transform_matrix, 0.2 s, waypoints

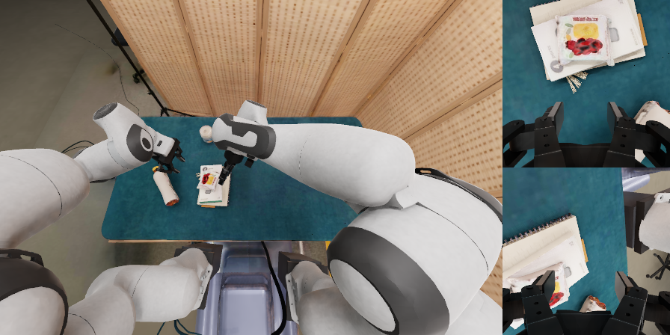R 366 141 180, -52 34 -78, -80 15 59, 60. L 402 349 180, -4 -20 -98, -98 19 0, 45. Camera 158 8 846, 37 4 -93, 10 -99 0
right matrix: -0.316 -0.795 -0.518 0.366 -0.928 0.146 0.342 0.141 -0.197 0.589 -0.784 0.180; gripper: 0.060
left matrix: -0.182 -0.982 -0.041 0.402 -0.961 0.186 -0.204 0.349 0.208 0.002 -0.978 0.180; gripper: 0.045

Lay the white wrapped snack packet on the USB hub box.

done
